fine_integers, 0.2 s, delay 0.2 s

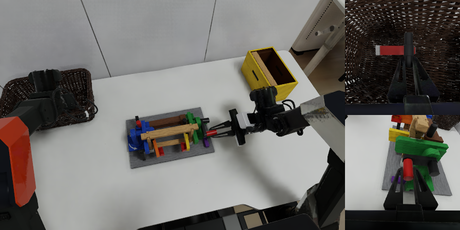R 295 -144 75, 9 96 -26, 97 -2 25, 15. L 534 342 65, 66 26 -70, 15 -96 -22, 11. Camera 43 44 671, 49 -11 -86, -22 -98 0
29524,-14403,7510,-13241,-15725,-12912,1530,53425,34168,6531,-26795,-808,-10547,1132

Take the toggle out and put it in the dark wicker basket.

29503,-14411,7515,-13224,-15727,-12926,0,53251,34169,5750,-26907,-753,-10293,0
